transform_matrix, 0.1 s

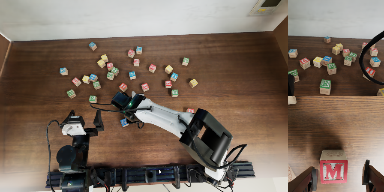R 253 37 40, 14 -5 -99, 3 -100 5, 56. L 245 248 185, 99 0 -11, 1 -100 7, 102. Camera 70 25 794, 36 -1 -93, -4 -100 0
right matrix: 0.990 0.027 0.137 0.253 0.034 -0.998 -0.048 0.037 0.136 0.052 -0.989 0.040; gripper: 0.056
left matrix: 0.105 0.011 0.994 0.245 0.073 -0.997 0.003 0.248 0.992 0.072 -0.105 0.185; gripper: 0.102

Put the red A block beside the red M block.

right matrix: 0.968 0.187 0.166 0.264 0.185 -0.982 0.028 0.024 0.168 0.004 -0.986 0.094; gripper: 0.058
left matrix: 0.104 0.011 0.994 0.245 0.073 -0.997 0.003 0.248 0.992 0.072 -0.105 0.185
